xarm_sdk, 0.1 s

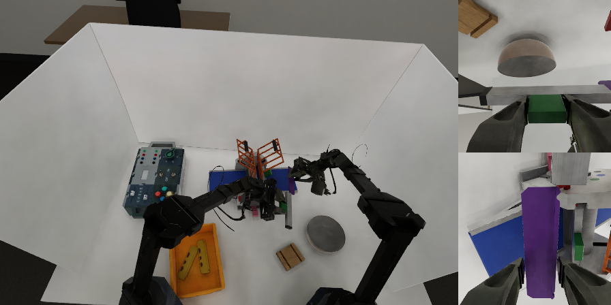R 465 -199 167, 10 57 -82, 0 82 57, 30. L 322 -145 176, -4 -74 -68, 99 -11 6, 32. Camera -73 63 980, 62 1 -78, 5 -100 3
right.set_servo_cartesian([465.1, -199.1, 167.1, 145.2, 4.8, 176.5])
right.set_gripper_position(390)
left.set_servo_cartesian([322.0, -144.6, 176.1, 174.9, 47.3, 79.7])
left.set_gripper_position(405)

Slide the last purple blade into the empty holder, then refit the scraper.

right.set_servo_cartesian([456.5, -197.3, 166.4, 145.4, 4.4, 176.3])
right.set_gripper_position(0)
left.set_servo_cartesian([321.9, -144.5, 176.0, 174.8, 47.2, 79.6])
left.set_gripper_position(0)
